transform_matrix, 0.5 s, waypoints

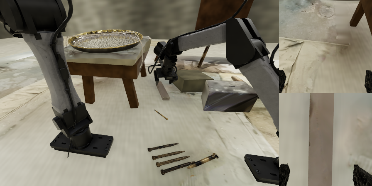R 430 38 64, 41 8 -91, 23 -97 2, 77. L 274 585 313, 83 1 -56, 0 -100 -1, 94. Camera -254 80 385, 85 12 -51, 15 -99 1
right matrix: 0.883 0.234 0.407 0.430 0.221 -0.972 0.079 0.038 0.414 0.020 -0.910 0.064; gripper: 0.077
left matrix: 0.563 0.001 0.827 0.274 -0.008 -1.000 0.006 0.585 0.827 -0.010 -0.563 0.313; gripper: 0.094

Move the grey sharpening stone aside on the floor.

right matrix: 0.889 0.215 0.404 0.433 0.195 -0.977 0.090 0.042 0.414 -0.001 -0.910 0.016
left matrix: 0.562 0.001 0.827 0.274 -0.007 -1.000 0.006 0.585 0.827 -0.009 -0.562 0.313
